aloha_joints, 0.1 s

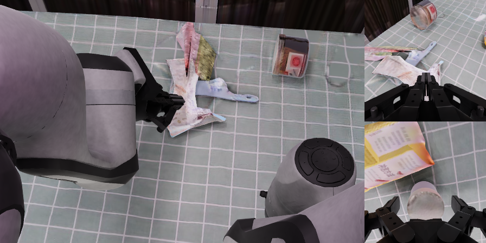R joints -1 3 11 -167 -4 171 69, 327 -179 31, 0 0 -100, -99 15 0, 85. L joints -33 18 15 -134 -117 148 98, 531 31 92, 44 -60 -67, -80 -59 0, 1. Camera 86 -44 890, 45 6 -89, 13 -99 0
[-0.585, 0.322, 0.262, -2.347, -2.049, 2.576, 1.704, 0.01, -0.012, 0.060, 0.200, -2.915, -0.071, 2.976, 1.200, 1.00]

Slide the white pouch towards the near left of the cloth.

[-0.588, 0.339, 0.259, -2.331, -2.058, 2.577, 1.705, 0.00, -0.016, 0.015, 0.218, -2.919, -0.018, 2.937, 1.163, 1.00]
